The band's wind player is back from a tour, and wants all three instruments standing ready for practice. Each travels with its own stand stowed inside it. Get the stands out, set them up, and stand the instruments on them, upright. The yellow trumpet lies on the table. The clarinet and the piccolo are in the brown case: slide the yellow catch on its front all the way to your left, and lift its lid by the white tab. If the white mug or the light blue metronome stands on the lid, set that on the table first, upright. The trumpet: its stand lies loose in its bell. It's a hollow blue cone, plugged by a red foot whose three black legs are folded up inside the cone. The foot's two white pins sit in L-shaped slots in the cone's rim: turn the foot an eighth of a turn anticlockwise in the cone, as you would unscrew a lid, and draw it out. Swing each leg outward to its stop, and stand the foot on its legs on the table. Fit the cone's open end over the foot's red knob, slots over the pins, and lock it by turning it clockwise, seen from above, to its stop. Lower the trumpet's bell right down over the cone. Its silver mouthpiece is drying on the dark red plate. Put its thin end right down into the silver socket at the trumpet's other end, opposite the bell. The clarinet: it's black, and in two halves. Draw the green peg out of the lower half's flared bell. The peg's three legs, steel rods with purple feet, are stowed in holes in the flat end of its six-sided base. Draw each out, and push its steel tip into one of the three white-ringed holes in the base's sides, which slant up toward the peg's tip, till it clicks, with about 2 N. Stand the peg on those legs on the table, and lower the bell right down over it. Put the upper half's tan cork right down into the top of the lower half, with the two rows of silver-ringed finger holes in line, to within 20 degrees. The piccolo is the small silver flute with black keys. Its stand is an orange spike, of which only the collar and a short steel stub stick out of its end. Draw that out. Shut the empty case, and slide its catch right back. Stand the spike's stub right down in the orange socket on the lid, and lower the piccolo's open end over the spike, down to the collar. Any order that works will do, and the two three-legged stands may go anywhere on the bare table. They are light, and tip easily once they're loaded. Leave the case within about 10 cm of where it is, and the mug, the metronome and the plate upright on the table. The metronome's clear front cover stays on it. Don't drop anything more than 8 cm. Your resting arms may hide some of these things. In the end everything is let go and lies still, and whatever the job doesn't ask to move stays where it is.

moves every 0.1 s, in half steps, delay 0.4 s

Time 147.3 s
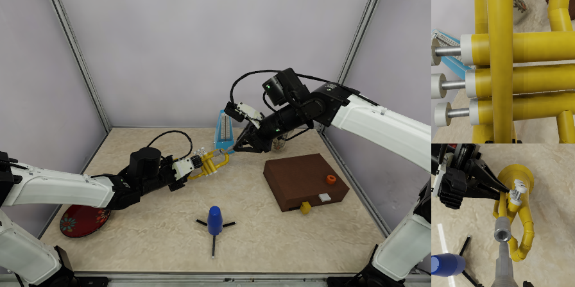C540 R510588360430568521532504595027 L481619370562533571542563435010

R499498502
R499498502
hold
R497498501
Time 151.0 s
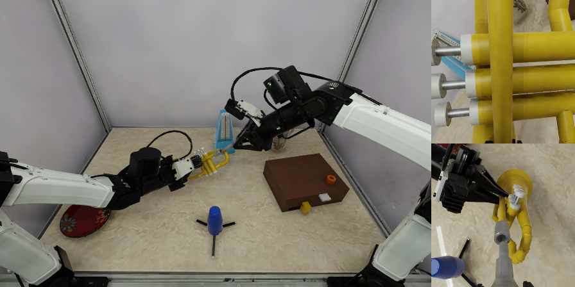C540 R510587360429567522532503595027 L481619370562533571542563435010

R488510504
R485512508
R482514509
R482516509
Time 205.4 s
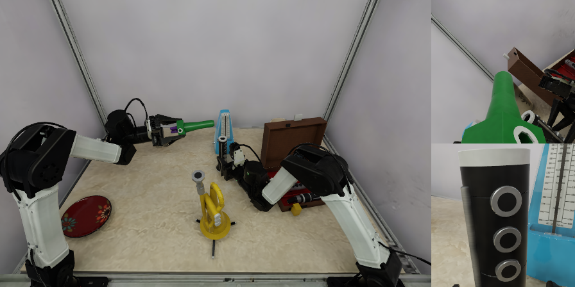C540 R506637407450496586586502550058 L470597391598491516518564426050

R535358451504496533493 L498448493512502496500
R539328466496492549500 L498448493512502496500
R537318491474492559500 L499450491512502496500
R528330505453490560500 L499462491509502497500
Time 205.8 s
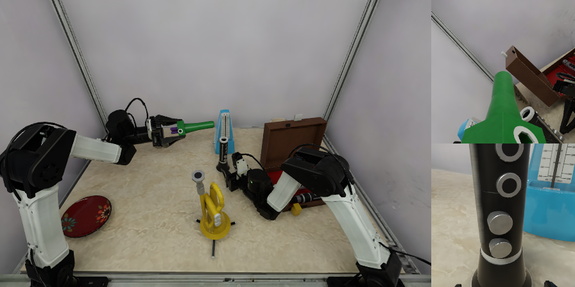C540 R511647397448509585585500552049 L470598392598492516518562424050

R518354534430496551500 L500480494
R504378550415498541500
R488396561404492534500 L500508500
R490418556399486530500 L500510500
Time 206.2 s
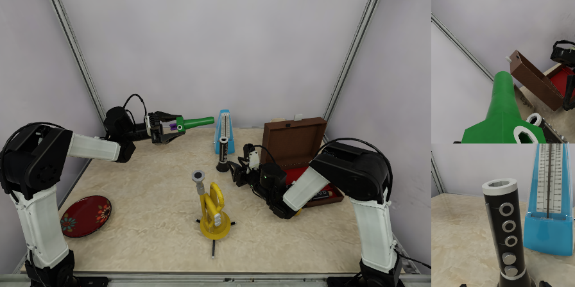C540 R516622392444502583581523554048 L470591391598489516519565427050

R495454540398478529500 L502510501
R496472526398472534500 L502510501
R485498512401464539500 L501510503
R478512503404460542500 L501510503
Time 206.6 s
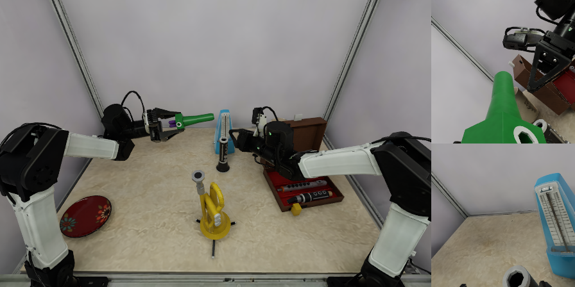C540 R515598404439516578570557543048 L470590390598489515519566427050

R477506488408458547500 L501510503
R473484480415458552500 L501510503
R470464469421458554500 L501510504
R470450465423460554500 L501510504
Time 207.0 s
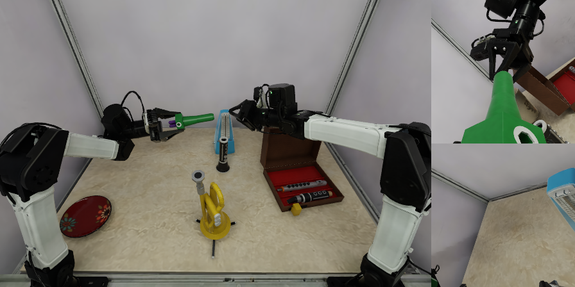C540 R514594413426533559553582521048 L470590390598489515519566428050

R465448453420460549500 L501510504
R462446443417460546500 L501508503
R464446437418460538500 L499504502
R468444437418462532500
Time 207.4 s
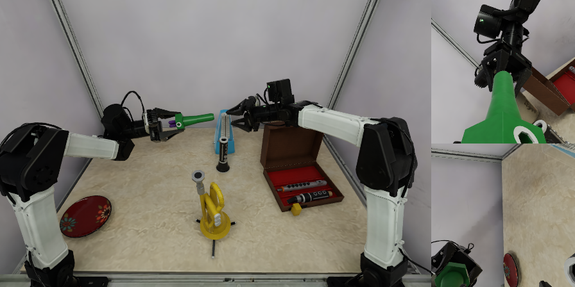C540 R509596412411532531531595491048 L470590390598489515519566428050

R477444448435468525500
R480446453449474519500
R486452466470480513500
R491458478486488510500
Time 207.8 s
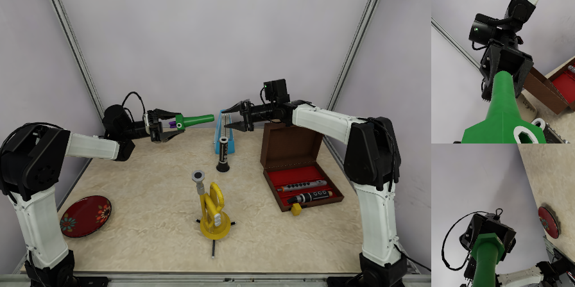C540 R504595406403523508518590460048 L470591391598489515518566427050

R497464491497492508500
R499468496502494507500
R499472496504496506500
R501472498506496506500
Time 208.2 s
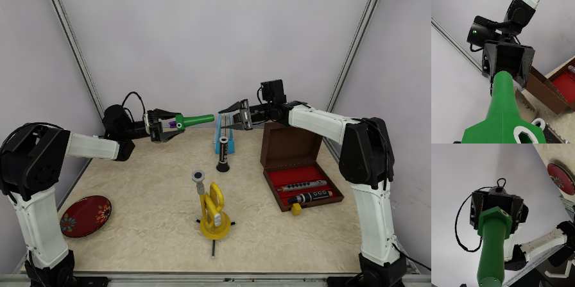C540 R501593400402516493517576438048 L470591391598489515518566427050

R501474498506498506500
R500480500505498504500
R502488501
R502492501
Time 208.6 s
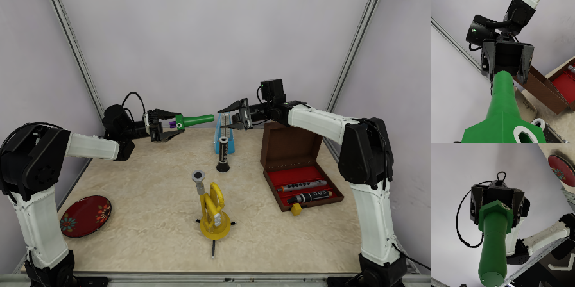C540 R500592399401515491517575437048 L470591391598489515518566427050

hold
R502508501
R502508501
R502508501
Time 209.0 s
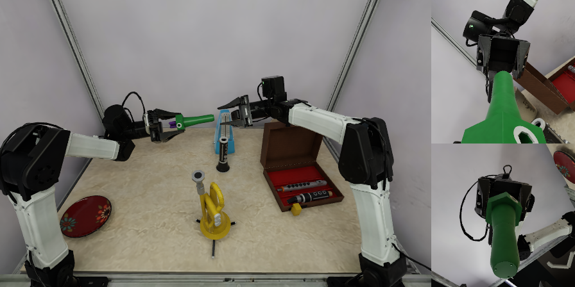C540 R500588399401512490516578439048 L470591391598489515518566427050

R502508501
R502506501
R502506501
R502506501
R502504501
hold
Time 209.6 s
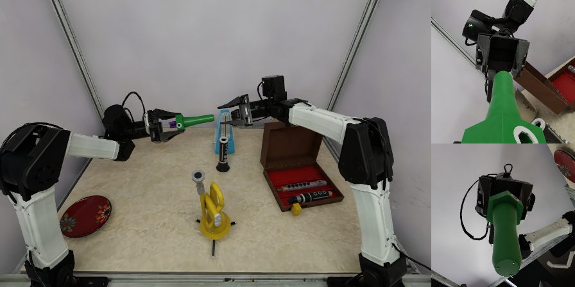C540 R500588399401512490516578439048 L470591391598489515518566427050

hold
hold
hold
hold
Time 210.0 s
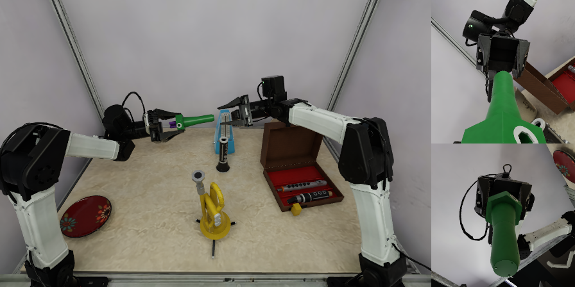C540 R500588399401513490516578439048 L470591391598489515518566427050

hold
hold
hold
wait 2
R475502498
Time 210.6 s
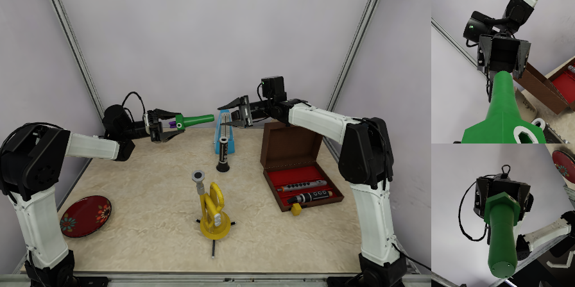C540 R500589399401513490516577439048 L470591391598489515518566427050

R451504496502502501500
R432506494
R420506492
R437502498
R449492506503504503500
R459486509504504506500
R459484509504504506500
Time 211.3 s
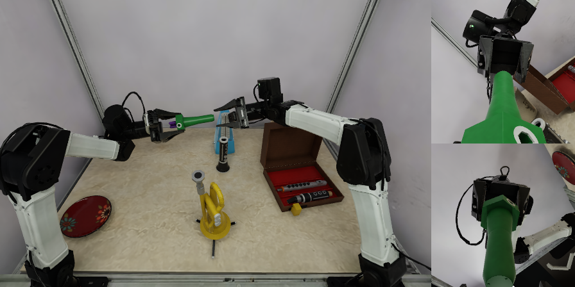C540 R494591397402514489518577438048 L470591391598489515518566427050

R456486504504502506500
R465486503
R470484503505502504500
R473484506505502504500
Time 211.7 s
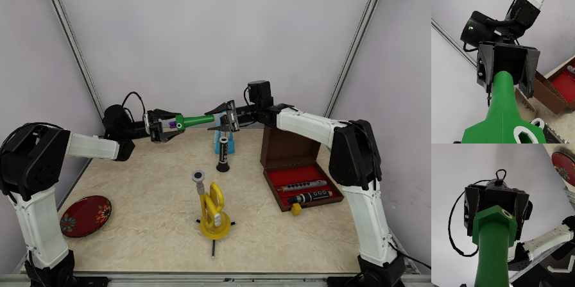C540 R488593397402514490517576438048 L470591391598489515518566427050

R471484505505502504500
R468488502
R468490500
R474490502
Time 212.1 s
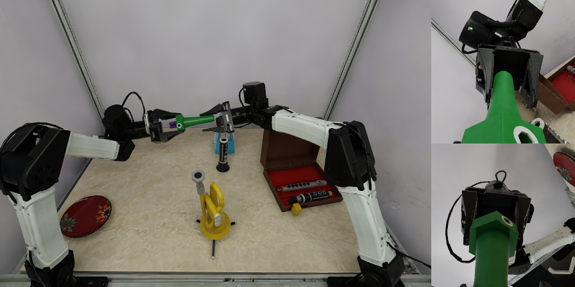C540 R485593397401514490517577438048 L470591391598489515518566427050

R482488504
R486488504
R488488504
R488488504
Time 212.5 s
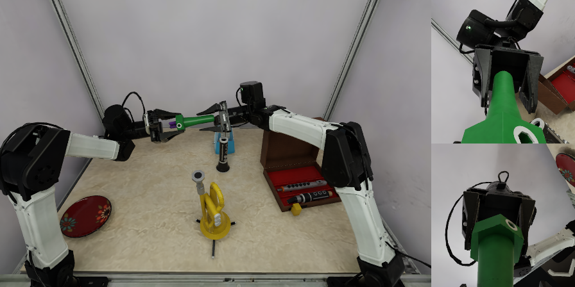C540 R482593396401514490517577439048 L470591391598489515518566427050

R489490503
R492494499
R494496498
hold
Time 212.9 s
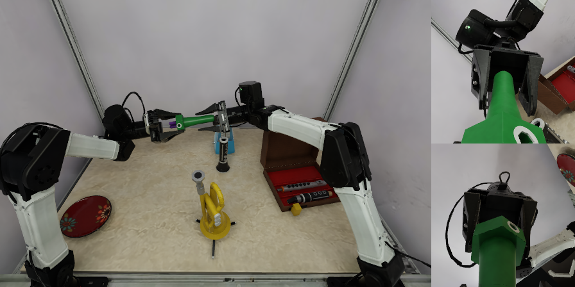C540 R482592397401514491517577439048 L470591391598489515518566427050

hold
hold
hold
hold
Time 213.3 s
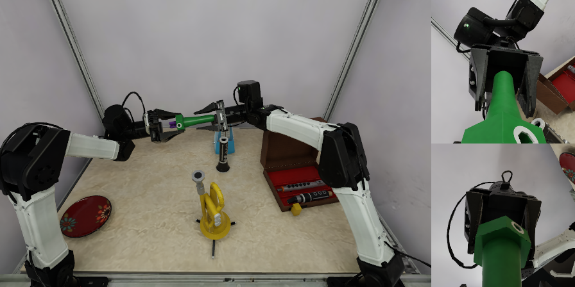C540 R480592397401513491516577438048 L470591391598489515518566427050

hold
hold
R502500501500500500470
R502500501500500500470
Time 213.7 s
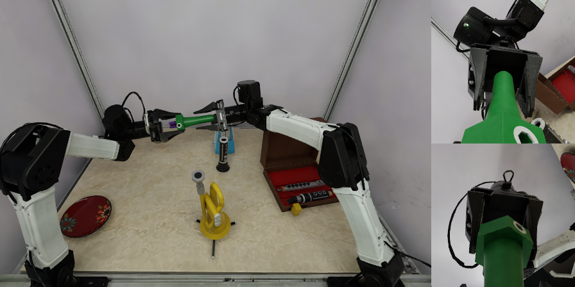C540 R480591397401513491516578439048 L470591391598489515518566427050

R502500501500500500481
R502500501500500500492
R502500501500500500492
R502500501500500500492
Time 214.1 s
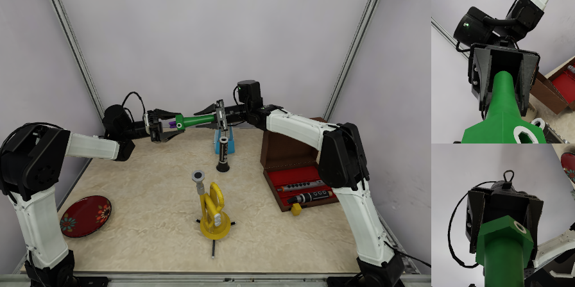C540 R480591397401513491516578439026 L470591391598489515518566427050

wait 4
L500500500500500500516
L500500500500500500516
L500500500500500500513
L501504498
L501504498
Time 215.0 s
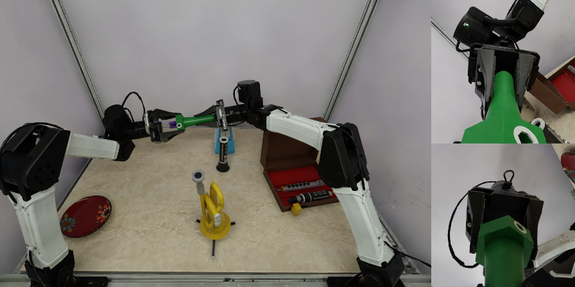C540 R480591397401513491516578439026 L470591391598489515519566427053

L501506498
L473508497
L451510496
L452512492
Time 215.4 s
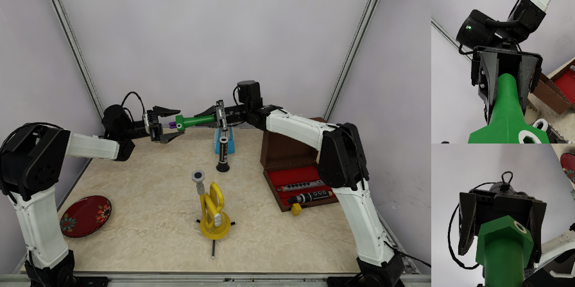C540 R480592397401513491516578439026 L470590391598488515519567428065

L445510488486500504471
L456504481481502506471
L461500477478504508480
L467494478466502512500
L474496483455500515500
L478498484446498518500
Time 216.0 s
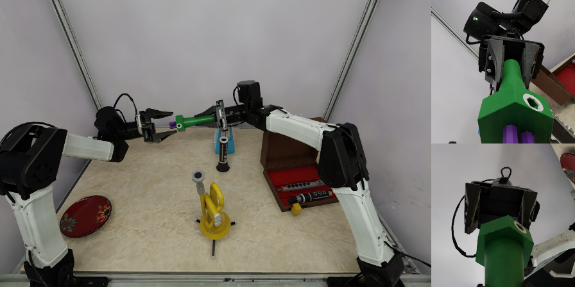C540 R480592397401513491516578439026 L463592392598489518521565427038

L482500485443498519500
L484502491441498520500
L484504491439496520500
L482506490441496518500
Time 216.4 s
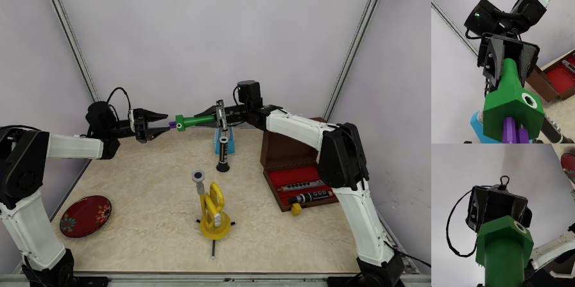C540 R480592397401513491516578439026 L459589390598496520519557420036

L484508486446496518500
L488508485460498512500
L491508484474500508500
L492508485484502503500
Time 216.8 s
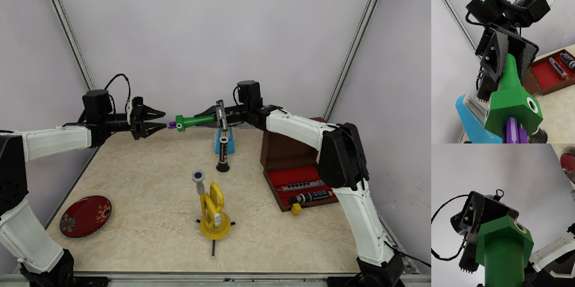C540 R480592397401513491516578439026 L457586389597509522517538409036

L494498487494504500500
L494488492
L496484492
L498484493
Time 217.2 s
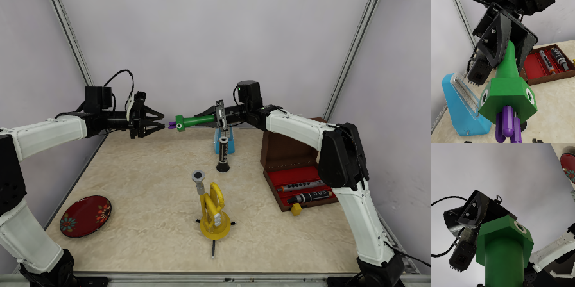C540 R480592397401513491516578439026 L456589389595520522518520404036

L501484492
L501486492
L501490492
L499492496
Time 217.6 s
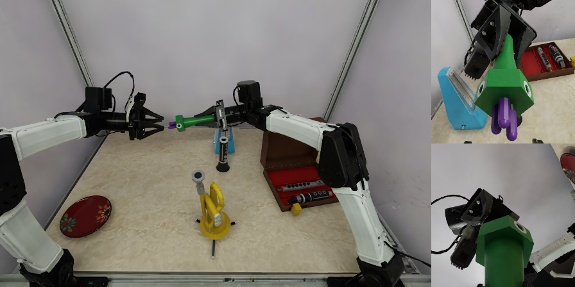C540 R480592397401513491516578439026 L455589389595521522518519403036

hold
hold
hold
hold
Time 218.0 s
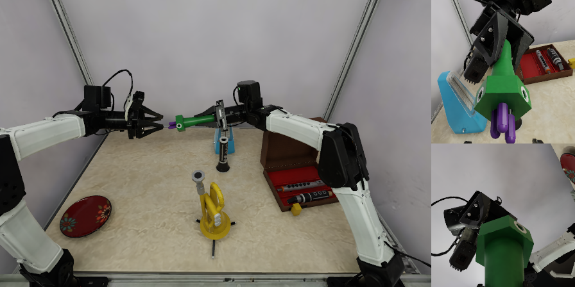C540 R480592397401513491516578439026 L455587388596520520517520403036

L515506505
L525510506
L529512508
L532516511
L533520515
L530526518493496502500
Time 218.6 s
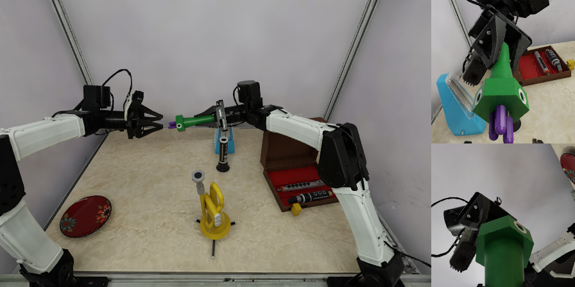C540 R480592397401513491516578439026 L455587388596519520516521403036

L523528518493496502500
L523532520491496501500
L524532523491494501500
L527532522491494503500
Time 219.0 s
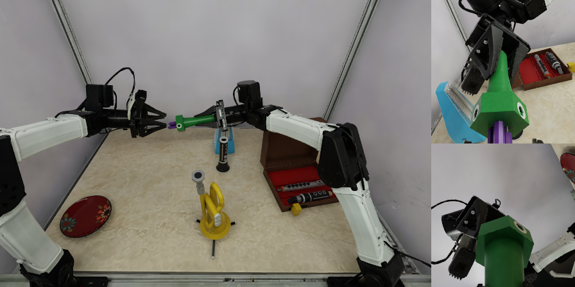C540 R480592397401513491516578439026 L459585387597518519514524404036

L527532520491494503500
L521530520491496503500
L515528520493494502500
L510526520493494502500
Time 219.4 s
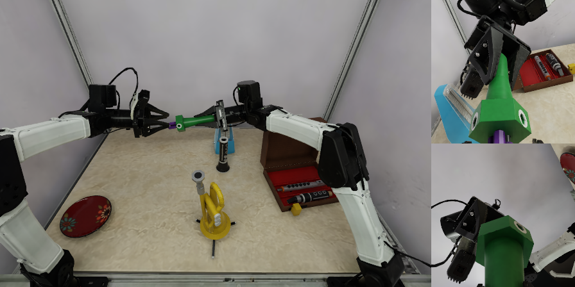C540 R480592397401513491516578439026 L461586388597517518514524404036

L511526518493494502500
L509528516493496502500
L509528516493496502500
L508526513493496502500
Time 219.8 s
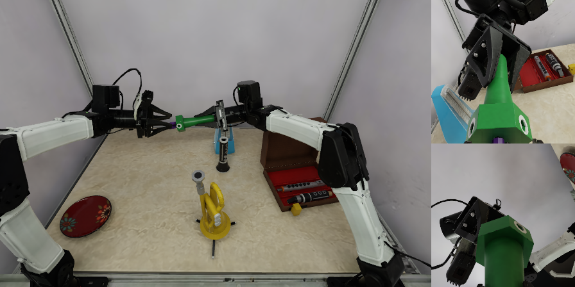C540 R480592397401513491516577439026 L463586388597518518514523404036

L506518508493496502500
L503510503
L500504500
L501504498
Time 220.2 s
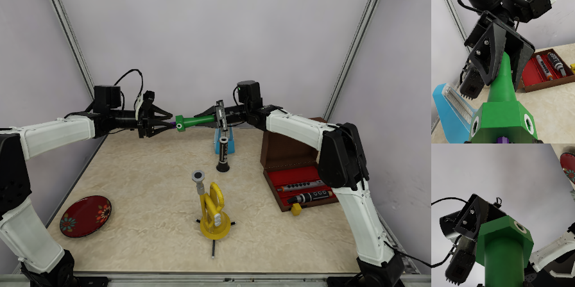C540 R480592397401513491516577439026 L463588390596518519515522404036

L499504497
L499504497
L499504497
L499504497
